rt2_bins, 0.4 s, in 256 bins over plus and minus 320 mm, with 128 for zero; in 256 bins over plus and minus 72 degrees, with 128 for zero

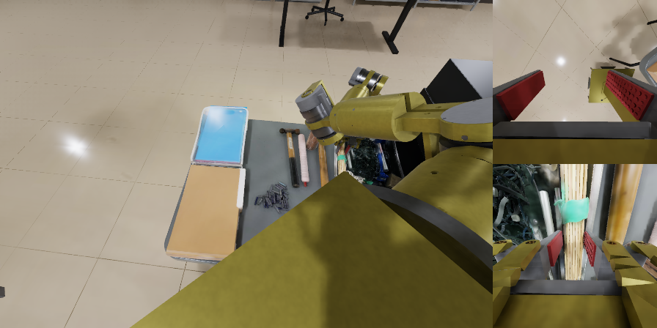R 301 -762 53, 0 0 -100, 72 70 0, 33. L 411 439 252, -1 0 -100, 0 -100 0, 83. Base. Head -35 54. Camera 51 -38 824, 47 -34 -81, -58 -81 0

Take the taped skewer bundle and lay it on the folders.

0 128 128 134 128 128 127 171 128 128 128 128 128 128 0 128 128 128 128 128
